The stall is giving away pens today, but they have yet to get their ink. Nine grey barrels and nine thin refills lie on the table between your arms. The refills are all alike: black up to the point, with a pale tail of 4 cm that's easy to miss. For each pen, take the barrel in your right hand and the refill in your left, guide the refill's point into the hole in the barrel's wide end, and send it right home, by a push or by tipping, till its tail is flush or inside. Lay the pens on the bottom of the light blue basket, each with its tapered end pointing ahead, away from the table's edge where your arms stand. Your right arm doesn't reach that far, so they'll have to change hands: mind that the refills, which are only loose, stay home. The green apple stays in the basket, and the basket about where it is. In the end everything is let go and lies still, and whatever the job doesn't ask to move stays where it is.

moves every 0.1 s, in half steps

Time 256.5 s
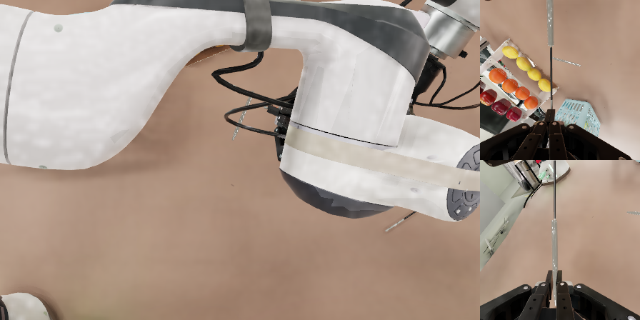C566 R531681333448565445467545583008e616563288 L494651335451565559462545419002e417566283

R508506501
R507504503
R507504503
R506504505
R506504505
R506504505
R506504505
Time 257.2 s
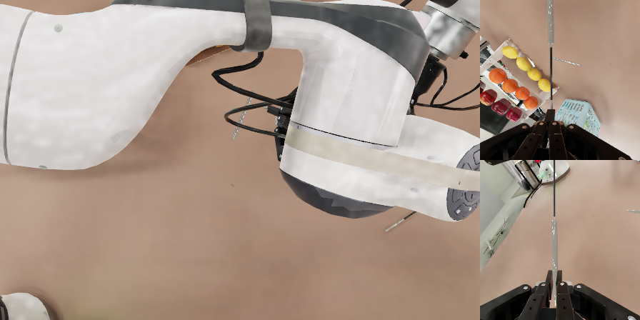C566 R532681333448565445468545583008e616563288 L494651335451565559462545419002e417566283

R505504504
R502502501
hold
hold
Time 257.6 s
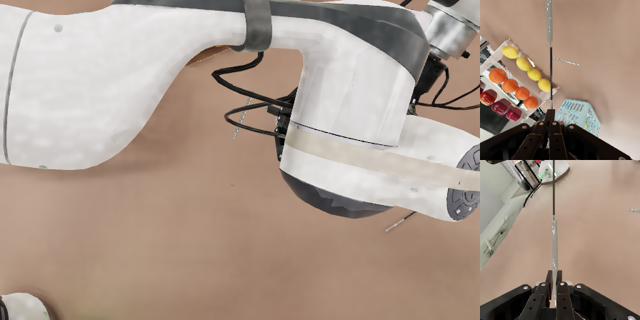C566 R532681333448565445468545583008e616563288 L494651335451565559462545419002e417566283

hold
R494496499
R489492500
R489492500
R489492500
R489494500
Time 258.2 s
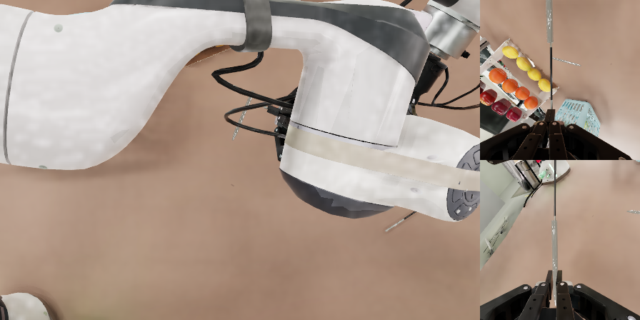C566 R532681333448565445467544583008e616563288 L494651335451565559462545419002e417566283

R491496500
R491496500
R493498501
R493498501
R493498501
R493498501
R493498501
R495498502
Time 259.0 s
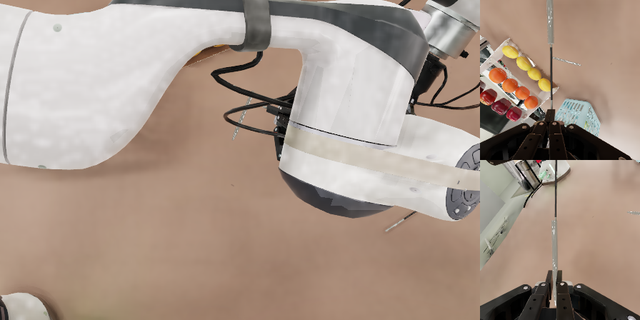C566 R532681333448565445467544583008e616563288 L494651335451564559462545419002e417566283

R495498502
R496498500
hold
L503502497
L503502497
L503502497
R502504501 L503502497
R506508501 L503502497
R508508501 L503502497
R508508501 L503502497
R508508501 L503502497
R508508501 L503502497
R508508501 L503502497
R509508500 L503502499
R507508499
R506508501
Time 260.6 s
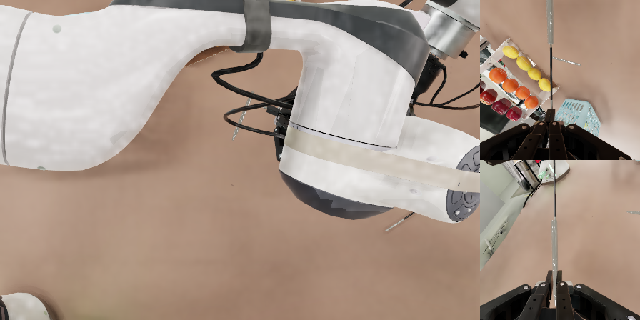C566 R531681333448565445468545583008e616563288 L494651334452564559462546419002e417566283

R506506501
R506506501
R506504501 L497500503
R504504500 L497500503
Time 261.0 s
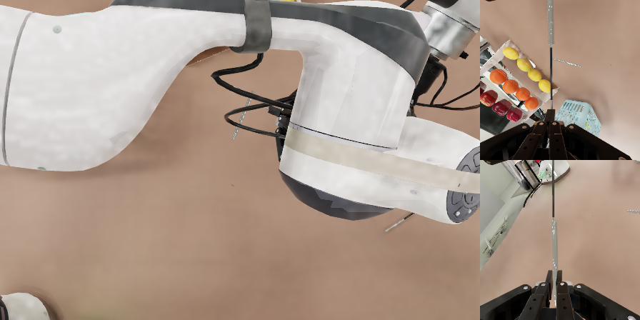C566 R532681333448565445467545583008e616563288 L494651334452565559462546419002e417566283

R504502500 L497500503
L497498503
L497498503
L497498503
L497498503
L497498501
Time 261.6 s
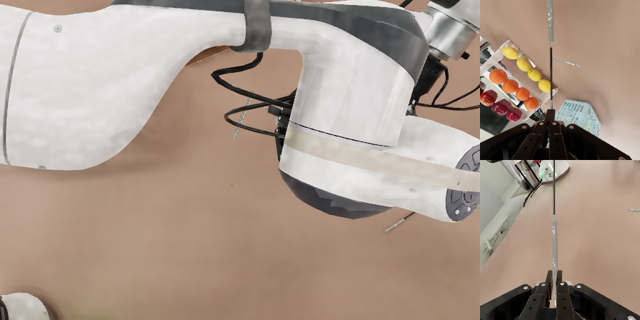C566 R532682333448565445467544583008e616563288 L494651335452565559462545419002e417566283

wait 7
R498498499
R497498501
R497498501
R497498501
hold
hold
hold
hold
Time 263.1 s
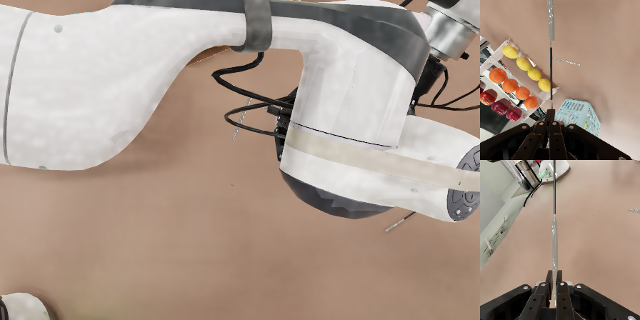C566 R532682333448565445467544583008e616563288 L494651335451564559462545419002e417566283

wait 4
R497498501
R497496503
R497498501
hold
hold
hold
R496496498
R492494499
R492494499
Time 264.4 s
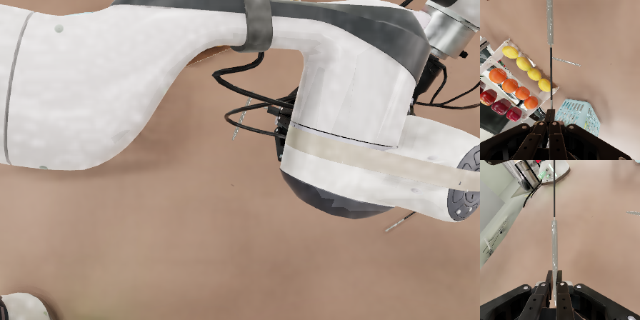C566 R531681333447565445467544584008e616563288 L494651335451564559462545419002e417566283

R494494499
R498496499
hold
hold
hold
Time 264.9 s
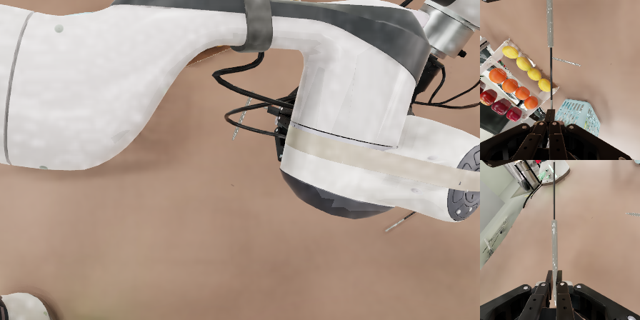C566 R531681333447565445467544584008e616563288 L494651335451564559462545419002e417566283

R495494498498502499492
R488490497
R480484495496504500492
R471480496
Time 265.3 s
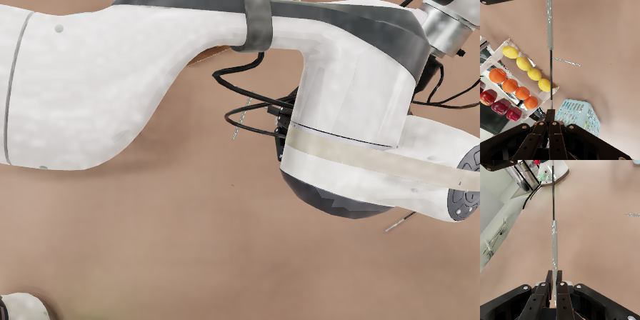C566 R530679333447565445469545584008e616563288 L494651335451564559462545419002e417566283

R465474495
R462472496
R461468498
R461468500
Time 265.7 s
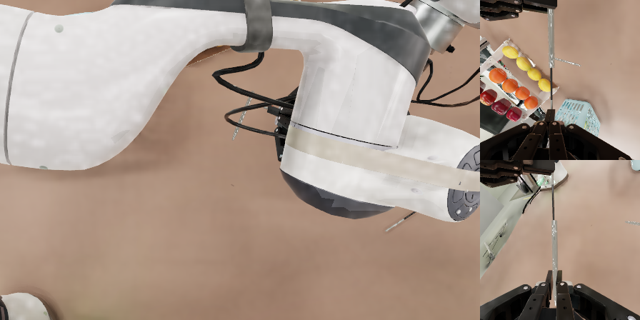C566 R524676333447565446469545584008e614563287 L494651335451564559462545419002e417566283

R461468500
R463470499
R466472498 L499500502500500500523
R468472499 L499500502500502500523
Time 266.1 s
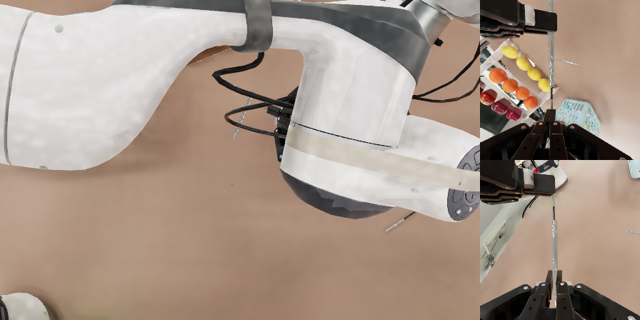C566 R519672334447565446470545584008e613563287 L494651335451564559462545419009e417566283

R463468499 L499500502500502500521
R457462498 L499500502500502500512
R452458498
R451456497
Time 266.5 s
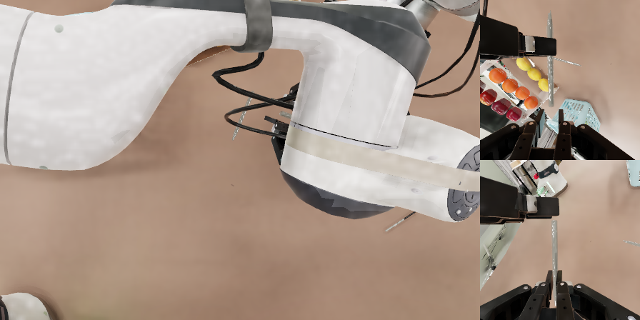C566 R514667334446565446470545584008e612563286 L494651334451564559462545419025e417566283

R455462497
R461468498
R474478499
R483486499
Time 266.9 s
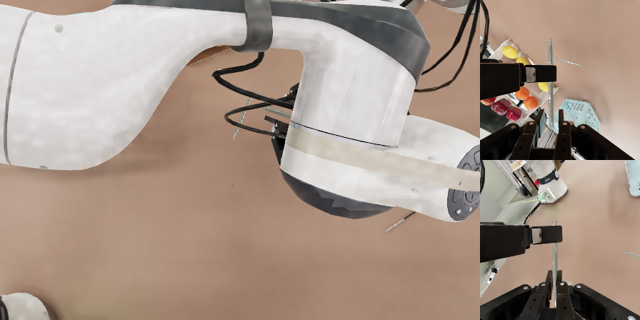C566 R507662333446565446470544584008e610563285 L494651334451564559462545419025e417566283

R491494500
R496500500
hold
R498504499
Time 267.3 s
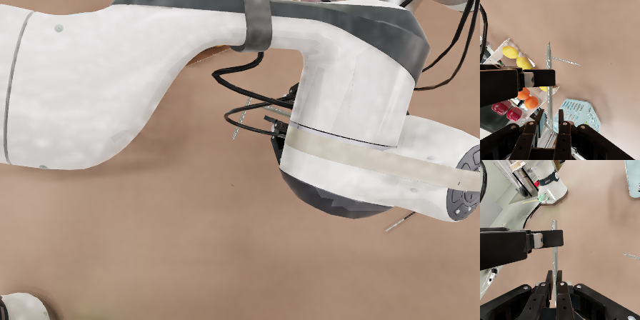C566 R507660334446565446470545584008e610563285 L494651335451564559462545419025e417566284

R499504497
R498504499
R497504501
R498504504
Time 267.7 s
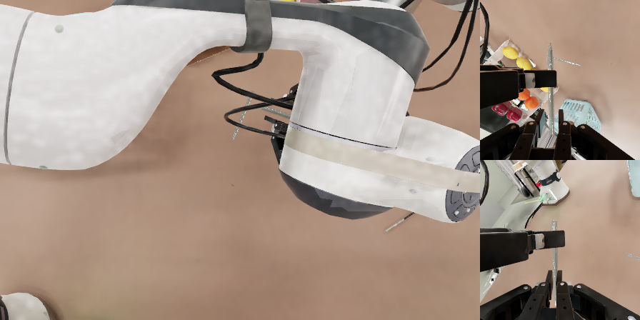C566 R506661333446564445469546583008e610563286 L494651335452564559462545419025e417566284

R498504504
hold
hold
hold
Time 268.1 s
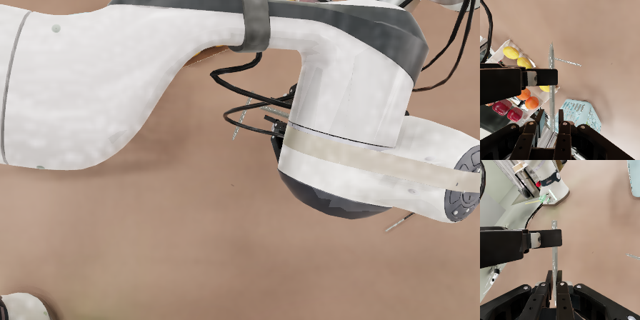C566 R506661333446564445469546583008e610564287 L494651335452564559462545420025e416565283

hold
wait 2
L500500500500498500475
R501498498 L500500500500498500475
L500500500500498500478
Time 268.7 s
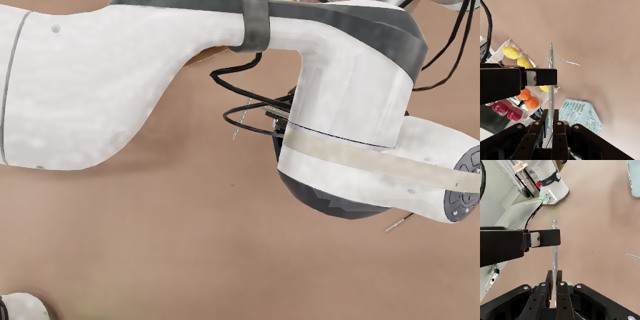C566 R506661334446564445469546583008e610564287 L494651335452564559461545420011e416565283

L500500500500498500488
R499498497 L498498499500498500490
L498498499500498500490
R499496497500500500521 L498498499500498500490
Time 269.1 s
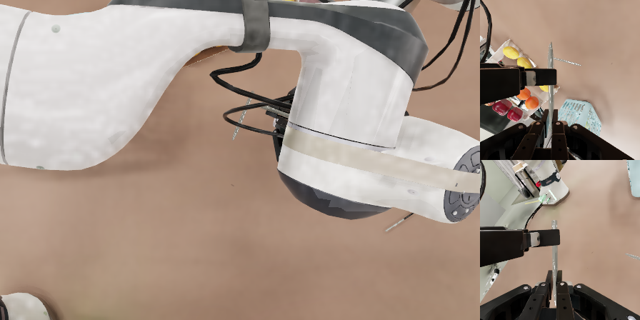C566 R506661334446564445469546583008e610564287 L494651335452564559461545420010e416565283

R499496497500500500521
R520494509501500498519 L480486500
R545492522499502497511 L462474501499498497490
R523516550488524477500 L413462507497486483490
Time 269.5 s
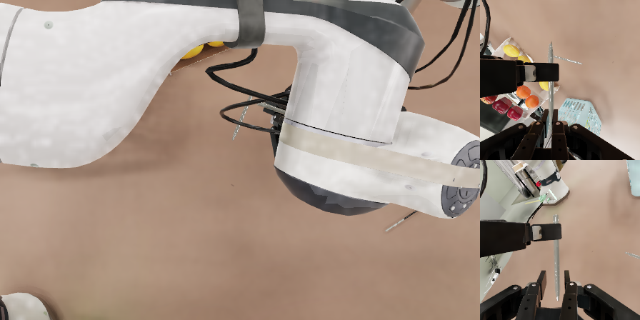C566 R508661335446564445471547583028e609564287 L492649336451565559463546419010e413563283

R495544574479544455500 L372458512494474469491
R444574584471564438500 L333474525493452448490
R402602590469574429500 L307490533493434433490
R379618588470584425500 L295510536493418429490
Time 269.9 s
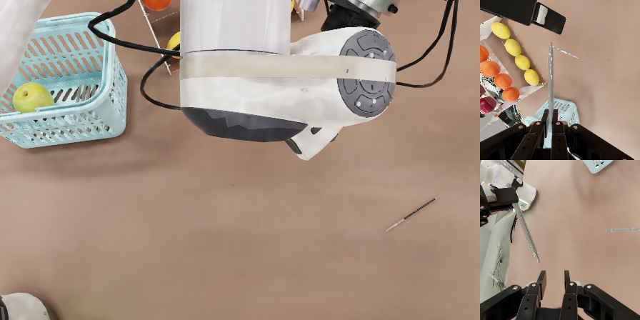C566 R503667344450571451513562578028e604570290 L473646341457580542494544411010e396551276

R374624588471588423500 L291520535492408430490
R389618586478594427500 L294526532493400438490
R400608584485598427500 L302528529494396445490
R418596579494602431500 L314528528497394453490
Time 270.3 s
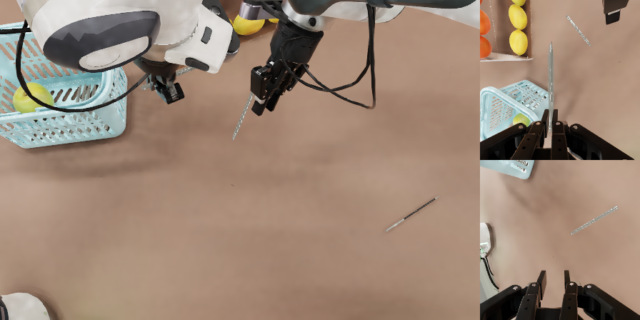C566 R487681352459583463567555550028e589583292 L442649349469593517550532420010e380544262

R428586571502606433500 L324530526496394461490
R440578560510608439500 L330530526499394469490
R448574551517610442500 L335530530498394475490
R455586546523610449500 L341530531499398482490
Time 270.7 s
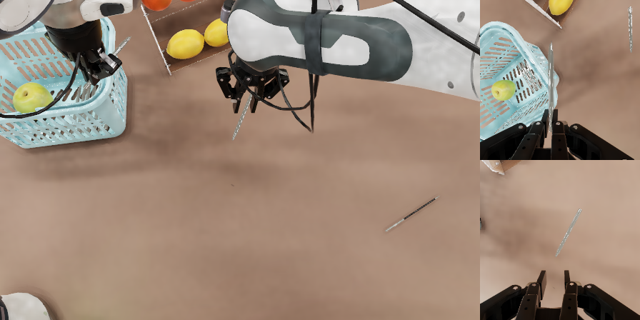C566 R478689358474595484596527506028e576592286 L413653355479598501588520457010e374543257

R460600544529608456500 L346528534498402486490
R474618539525580470500 L360524533498420490490
R485632537519550482500 L371520534497436492490
R499608537510526492500 L384520533498458495490
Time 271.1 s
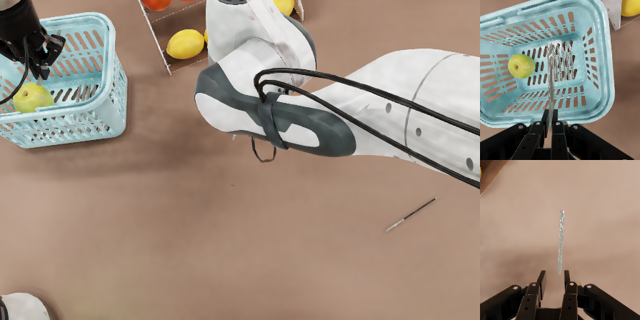C566 R472701358486599501595514470028e567601279 L388655361484599492599515494010e371543258

R510576540506514496500 L395522534499476497490
R512544536505508498500 L419556529499488497490
R509524528 L437590527
R508518521 L463628518
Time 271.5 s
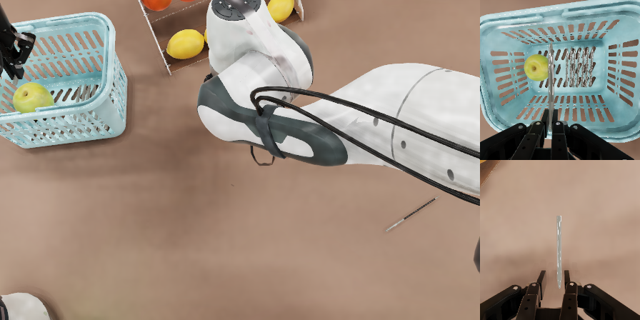C566 R472706361487599504593513467028e566606280 L374661364487599492599513503010e370543263

R510522518 L484652510
R509524513 L499664506
R505522509 L505666504
R501514503 L506662507
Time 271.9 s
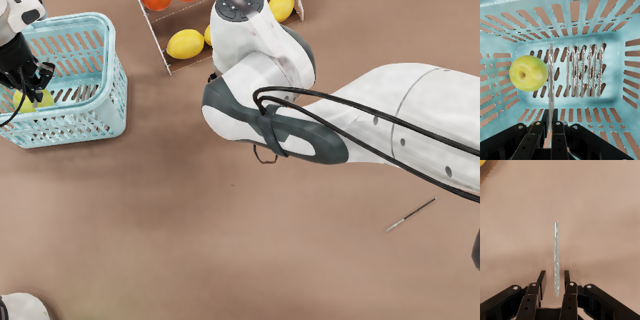C566 R474709363488599505593513466028e566608281 L372683365487599491599513501010e369545276

R496506498 L506658507
R496498498 L506634507
R497494497 L506610507
R499494497 L505584509
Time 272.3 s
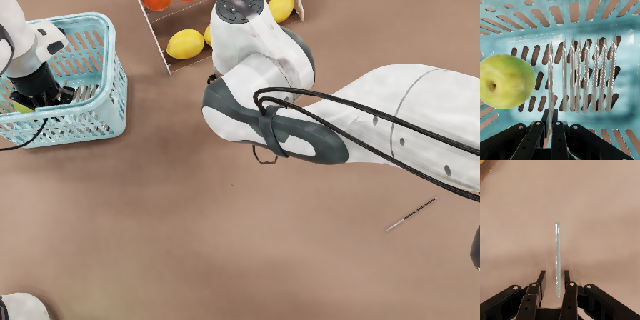C566 R473709363487599505593514466028e566609281 L372702364487599491599513500010e368550290

R502498496 L504564511
R503500497 L505542513e510522540
R503500497 L505526513e512516527
R503500497 L507516514
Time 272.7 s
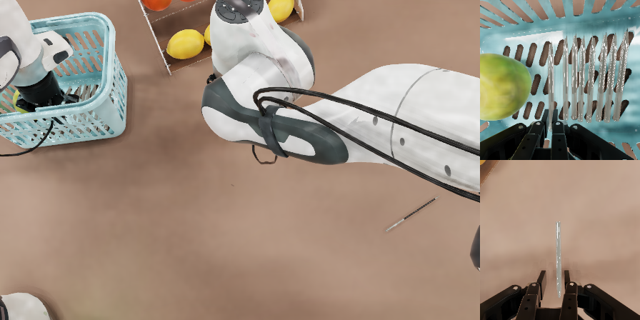C566 R473709363487599505593514466028e566609281 L371707364487599491599513501010e368553295

R503500497 L512510512
R503500497 L512508512
R503500497 L511510509
R503500497 L510510507
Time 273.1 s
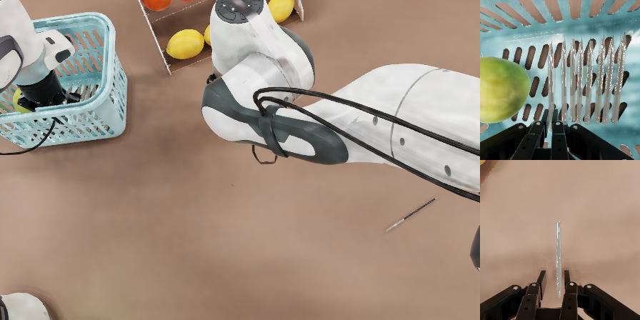C566 R473709363487599505593514466028e566609281 L372707365487599491599513501010e368553295

R503500497 L506510505
R503500497 L503506503
R503500497
R503500497
